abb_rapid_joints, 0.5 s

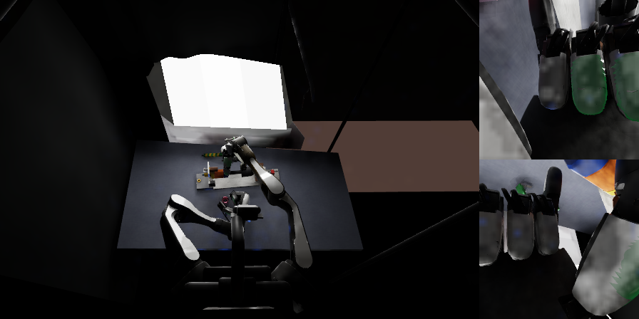R joints -3 -128 143 -1 -54 -45, 520 77 113, -53 45 -72, -83 -6 56, 63, tips 27 118 72, 31 31 78, 19 75 5, 35 73 -7, 50 72 -24. L joints 43 -98 50 110 78 27, 378 74 41, 37 48 -80, 78 -63 -1, 48, tips 38 -115 67, 38 -42 71, 19 -76 8, 34 -74 -5, 46 -74 -24. Camera -182 24 1294, 54 -1 -84, 0 -100 1
T_ROB_R: MoveAbsJ [-3.3,-127.7,142.5,-0.7,-53.7,-44.9], vmax, fine, tool0;
T_ROB_R: g_MoveTo 62.8;
T_ROB_R: Set_thumb [27.2,118.2,71.9];
T_ROB_R: Set_index [30.5,30.6,77.7];
T_ROB_R: Set_middle [19.2,75.3,4.9];
T_ROB_R: Set_ring [35.2,73.0,-7.3];
T_ROB_R: Set_little [49.7,72.1,-24.0];
T_ROB_L: MoveAbsJ [43.3,-98.0,50.3,109.7,78.3,26.7], vmax, fine, tool0;
T_ROB_L: g_MoveTo 47.6;
T_ROB_L: Set_thumb [38.3,-115.0,66.6];
T_ROB_L: Set_index [38.5,-42.1,70.6];
T_ROB_L: Set_middle [19.1,-75.9,8.0];
T_ROB_L: Set_ring [34.1,-73.5,-5.4];
T_ROB_L: Set_little [45.9,-73.8,-24.0];

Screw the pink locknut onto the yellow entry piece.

T_ROB_R: g_MoveTo 68.4;
T_ROB_R: Set_thumb [27.3,117.8,71.9];
T_ROB_R: Set_index [30.6,31.1,77.6];
T_ROB_R: Set_ring [35.3,73.0,-7.2];
T_ROB_L: MoveAbsJ [43.2,-97.1,50.7,109.9,79.2,27.1], vmax, fine, tool0;
T_ROB_L: g_MoveTo 54.3;
T_ROB_L: Set_thumb [38.3,-114.7,66.6];
T_ROB_L: Set_index [38.5,-42.2,70.6];
T_ROB_L: Set_little [45.8,-73.7,-24.1];
